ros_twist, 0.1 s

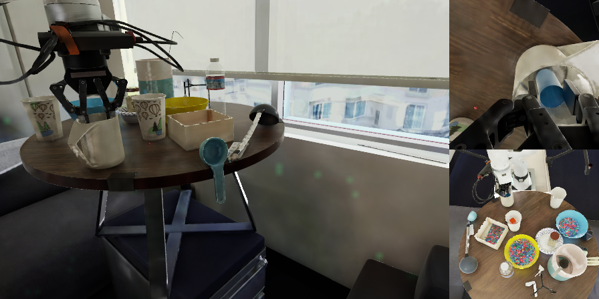R 343 -83 88, 0 0 -100, -89 45 0, 35. Camera 55 -603 234, 76 54 -36, 57 -82 -3

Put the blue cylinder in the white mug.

twist: {linear: {x: 0.005, y: 0.004, z: 0.091}, angular: {x: 0.00, y: 0.00, z: 0.00}}
gripper: {position: 0.035}
